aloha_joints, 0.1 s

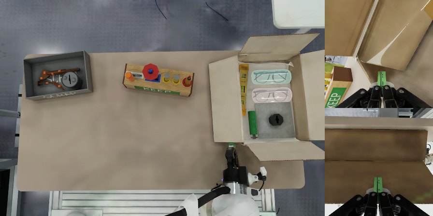R joints -48 54 8 -57 48 60 55, 562 -650 126, -1 95 -31, -100 -1 1, 0. L joints -64 39 -9 -91 91 122 -62, 405 -270 43, 90 -12 -43, -43 -46 -78, 0. Camera 445 -2 904, 11 1 -99, 1 -100 -1
[-1.117, 0.688, -0.164, -1.595, 1.588, 2.122, -1.082, 0.00, -0.843, 0.939, 0.132, -1.000, 0.843, 1.053, 0.957, 0.00]

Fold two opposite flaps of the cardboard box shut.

[-1.112, 0.699, -0.158, -1.581, 1.594, 2.131, -1.076, 0.00, -0.841, 0.937, 0.130, -1.001, 0.843, 1.054, 0.955, 0.00]
